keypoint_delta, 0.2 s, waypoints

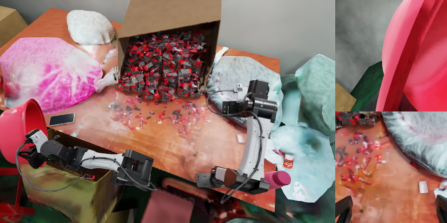R 306 659 381, 2 87 49, 100 -1 -2, 98. L -579 650 179, -100 -1 5, 4 57 82, 10. Camera 981, 0 87 49, 100 0 0

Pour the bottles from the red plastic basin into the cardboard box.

R500500500 L501502499498494483500506500
